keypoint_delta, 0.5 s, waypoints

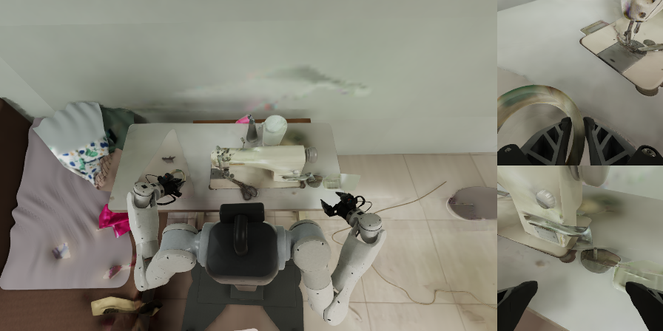R 363 1117 435, -37 57 74, 90 1 44, 82. L -344 1183 552, 48 67 57, 77 0 -64, 12. Camera 1246, -1 88 48, 100 1 0

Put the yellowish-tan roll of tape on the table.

L364508460429502547439502517
